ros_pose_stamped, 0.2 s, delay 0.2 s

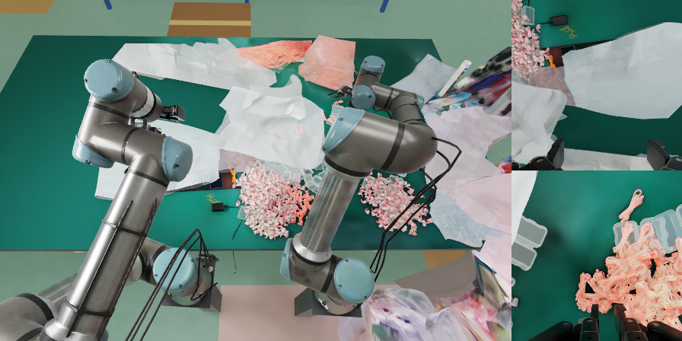R 660 -346 77, -8 -2 -100, 81 -59 -6, 20. L 373 313 420, 45 0 -89, 0 100 0, 87. Camera -154 31 1078, 49 1 -87, 5 -100 2
right_pose: {position: {x: 0.6597, y: -0.3456, z: 0.0775}, orientation: {x: -0.889, y: -0.455, z: 0.040, w: 0.012}}
right_gripper: {position: 0.0202}
left_pose: {position: {x: 0.3732, y: 0.3132, z: 0.4203}, orientation: {x: -0.002, y: 0.972, z: 0.000, w: 0.233}}
left_gripper: {position: 0.0874}

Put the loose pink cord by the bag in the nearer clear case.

right_pose: {position: {x: 0.7479, y: -0.2877, z: 0.0818}, orientation: {x: -0.963, y: -0.259, z: 0.073, w: -0.002}}
right_gripper: {position: 0.0203}
